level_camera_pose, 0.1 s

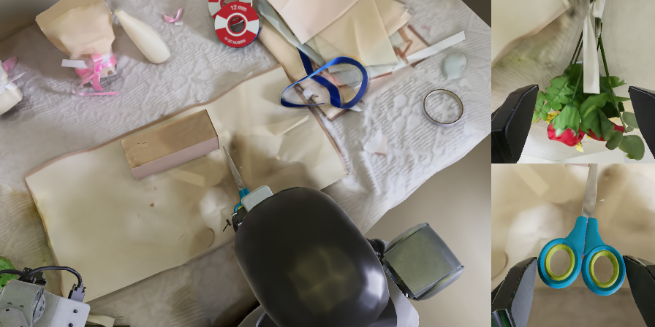R 13 906 262, -40 65 65, 85 -1 53, 64. L -348 870 90, -30 95 6, -23 -1 -97, 71. Camera 961, 0 93 36, 100 0 0
R503726316460565565585499553064 L413718272470595506477499403071

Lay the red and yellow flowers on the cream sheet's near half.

R513727319468565569590499543024 L413718272471595506477499403072
